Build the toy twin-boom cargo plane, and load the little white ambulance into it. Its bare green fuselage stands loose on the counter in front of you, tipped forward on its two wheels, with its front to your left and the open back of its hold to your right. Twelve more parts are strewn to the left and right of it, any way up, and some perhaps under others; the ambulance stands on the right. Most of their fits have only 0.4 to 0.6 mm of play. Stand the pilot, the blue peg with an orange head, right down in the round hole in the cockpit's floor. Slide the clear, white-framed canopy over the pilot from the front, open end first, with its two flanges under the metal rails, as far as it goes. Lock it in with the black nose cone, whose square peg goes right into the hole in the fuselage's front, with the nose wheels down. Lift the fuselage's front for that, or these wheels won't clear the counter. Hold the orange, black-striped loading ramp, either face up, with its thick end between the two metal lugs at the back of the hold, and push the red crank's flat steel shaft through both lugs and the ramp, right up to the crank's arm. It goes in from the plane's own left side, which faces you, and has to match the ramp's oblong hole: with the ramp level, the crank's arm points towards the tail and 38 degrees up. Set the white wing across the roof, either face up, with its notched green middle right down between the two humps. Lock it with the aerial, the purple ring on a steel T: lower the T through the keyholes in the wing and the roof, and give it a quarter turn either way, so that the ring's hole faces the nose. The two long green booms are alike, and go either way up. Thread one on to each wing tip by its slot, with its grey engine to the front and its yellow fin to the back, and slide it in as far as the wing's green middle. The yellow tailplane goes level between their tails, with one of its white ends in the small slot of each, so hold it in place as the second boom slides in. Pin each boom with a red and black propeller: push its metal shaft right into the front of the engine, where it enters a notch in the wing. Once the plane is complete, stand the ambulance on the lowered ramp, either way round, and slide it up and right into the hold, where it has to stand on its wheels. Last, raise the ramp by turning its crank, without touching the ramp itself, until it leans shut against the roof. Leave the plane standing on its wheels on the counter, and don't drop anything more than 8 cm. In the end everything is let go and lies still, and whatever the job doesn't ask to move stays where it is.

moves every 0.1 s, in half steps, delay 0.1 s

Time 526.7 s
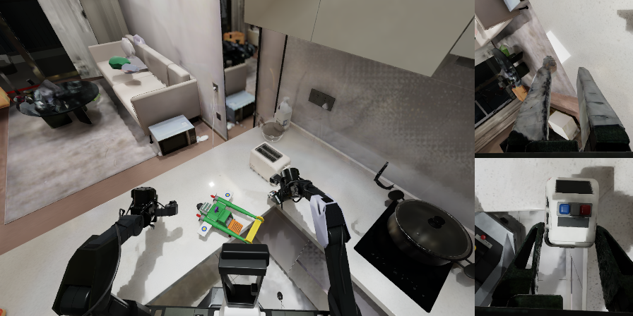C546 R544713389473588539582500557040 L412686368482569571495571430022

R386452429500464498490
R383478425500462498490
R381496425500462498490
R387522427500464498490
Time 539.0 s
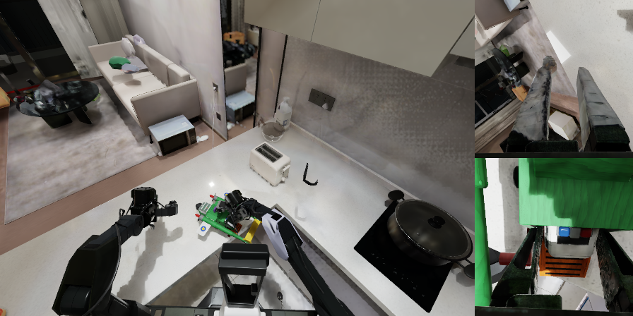C546 R488734370463590521548499588041 L412686368482569571495571430022

R500500500500500500507
R500500500500500500507
R500500500500500500507
R504500500500500500507
R508502498500500500507
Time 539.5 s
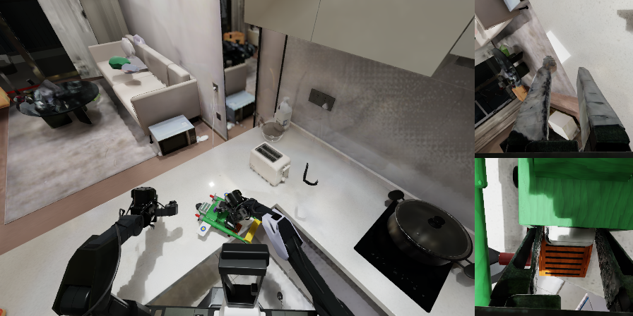C546 R488734370463590521548499588041 L412686368482569571495571430022

R514502495500500502507
R520500493500500502507
R526502492502500504507
R526504492504500508505
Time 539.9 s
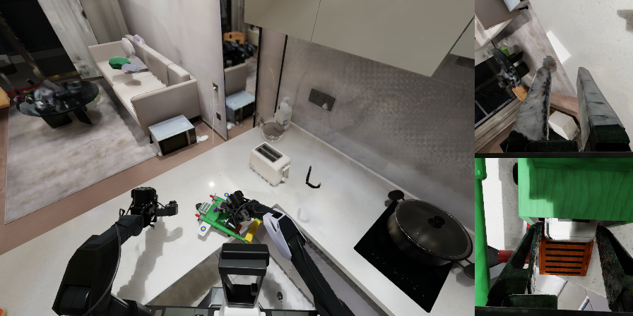C546 R490735369461589522549500587046 L412686368482569571495571430022

R518498495505500510500
R514494497504500508500
R506494500
R504496500
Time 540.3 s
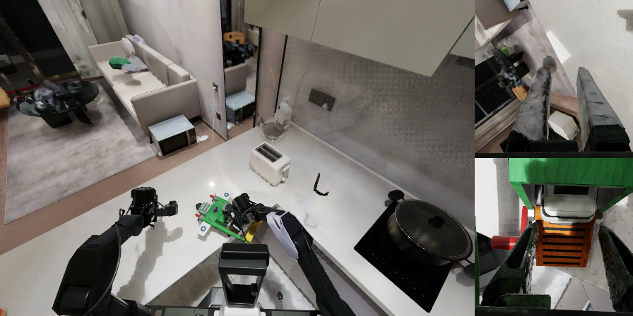C546 R493736368457587524549500587048 L412686368482569571495571430022

hold
hold
hold
hold
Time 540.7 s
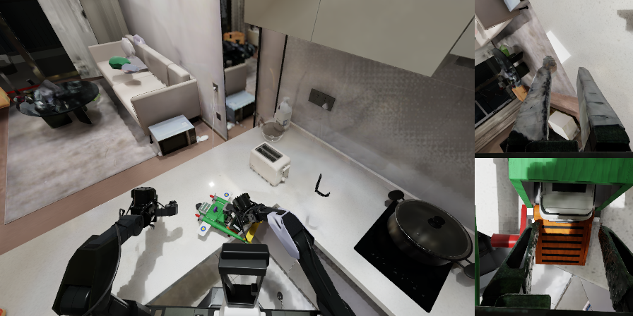C546 R493735368457587525549500587048 L412686368482569571495571430022

R500502500500498500460
R500500500500500500460
R500500500498500500464
R500500500500500500484
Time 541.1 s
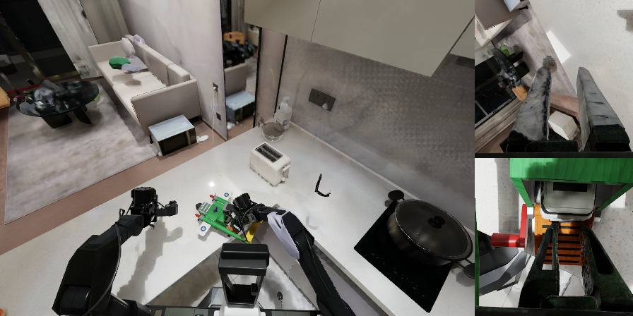C546 R493735368456587525549500587009 L412686368482569571495571430022

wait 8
R496500498
R492500498
R486500501
R484500505
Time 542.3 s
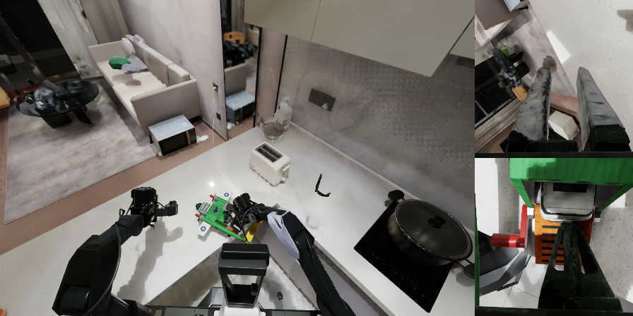C546 R493735368456586525549500587000 L412686368482569571495571430022

R480502505
R482506505
R482506505
R482508505
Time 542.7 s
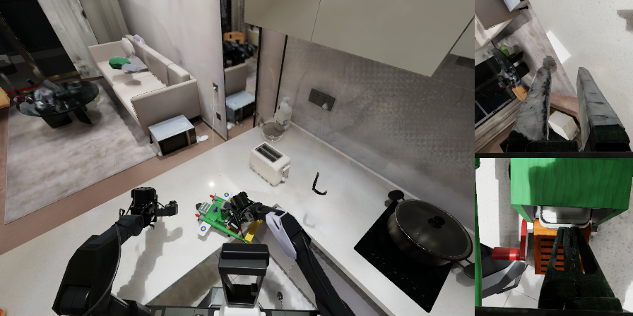C546 R490734370456586525549499587000 L412686368482569571495571430022

R480506505
R480506505
R482506505
R482508505
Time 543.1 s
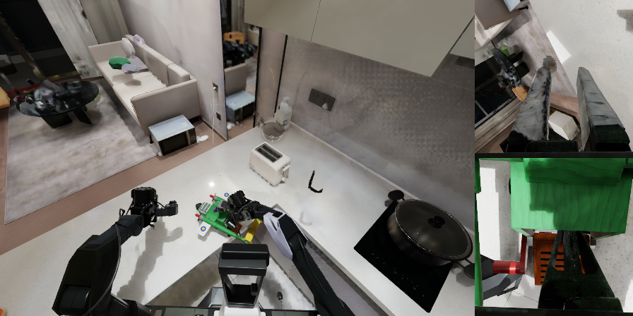C546 R487734372456586525549499587000 L412686368482569571495571430022

R484508503
R488508501
R492508498
R496506498
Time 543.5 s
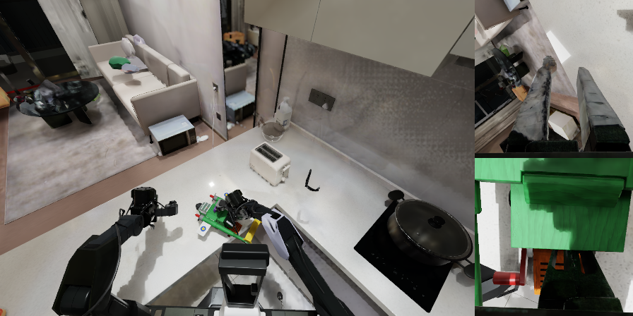C546 R485735373456586525549499587000 L412686368482569571495571430022

R498504496
R498502496
hold
hold
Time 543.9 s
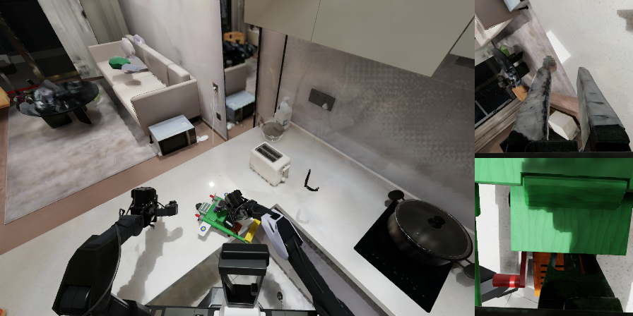C546 R484735373456586525549499587000 L412686368482569571495571430022

hold
hold
hold
L512504495500496494490
L523508491501492486490
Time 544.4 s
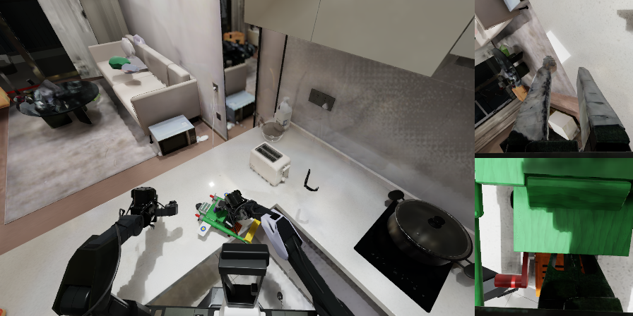C546 R484735372456586525549500587000 L412686368482569571496571430021

R506500498 L559522480500486470486
R510498495500500498500 L584534469502480458488
R521486491 L606544462501480452492
R530468492 L612550457501478448500
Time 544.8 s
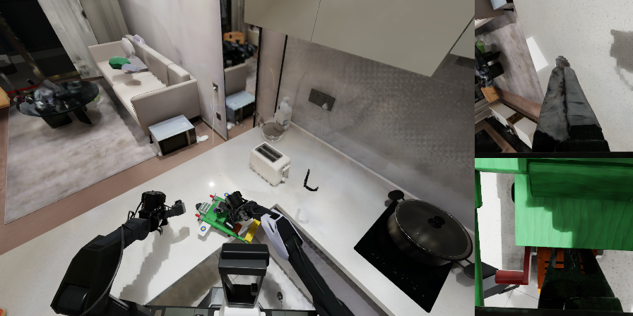C546 R485737371458587523549500587000 L423690364489571569524570432000

R533448490 L614554457501478448500
R534432492 L614558457501478450500
R524412497504500504500 L612568457499480450500
R514400499504500504500 L610572455497480450500
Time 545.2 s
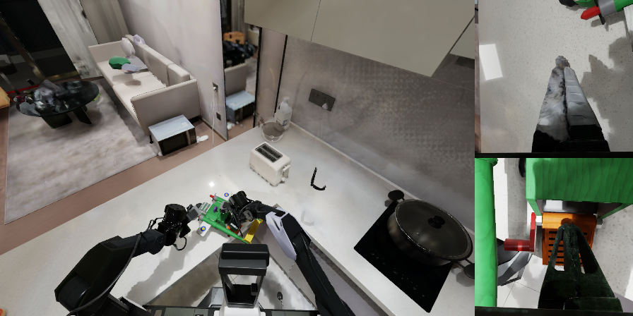C546 R491730367459588523549500587000 L444699357502570571561555443000

R504392504504500504500 L606576456497480452500
R498390506504500504500 L606578456499482454500
R494418508504500504500 L603582454499480454500
R492448506 L599584454497480456500
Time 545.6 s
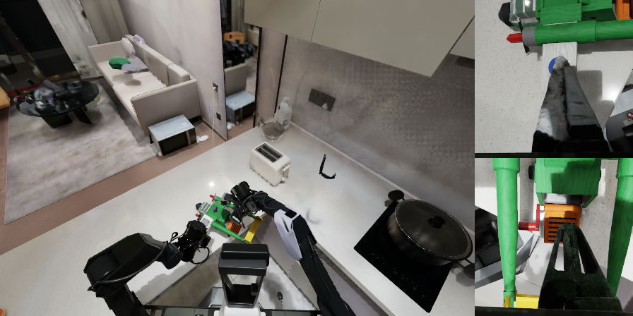C546 R493713368458588524549500587000 L464712350515566574587527458000

R496482502 L596586456498482458500
L594586460500482460500
L577580475498488470500
L561572488499494480500
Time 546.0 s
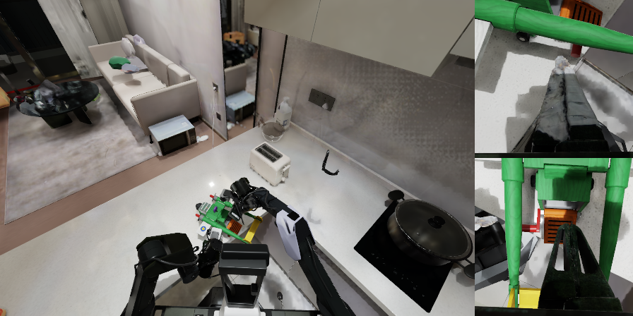C546 R492708368457587524549500587000 L482726344523559577596498473000

L534546504499496488500
L519526509
L508512506
L504502504
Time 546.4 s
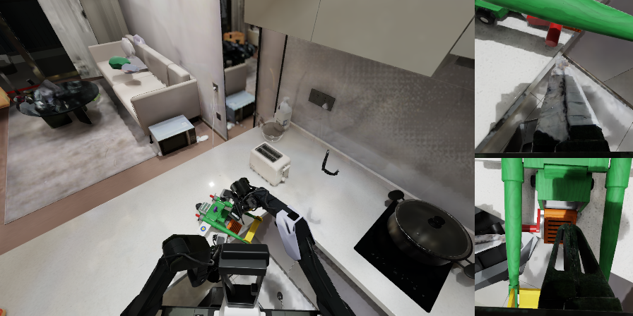C546 R492708368457587524549499587000 L488734344525558577596491475000

hold
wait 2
L502506508
L505512514
L507520522500502498500
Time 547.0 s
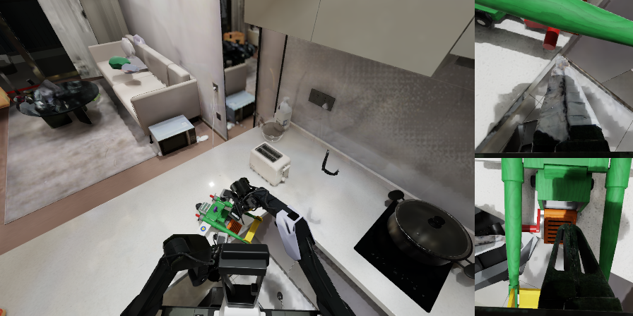C546 R492708368457587524549499587000 L488735345526558577596491475000

L510526527
L508526530
L508524528
L506518526
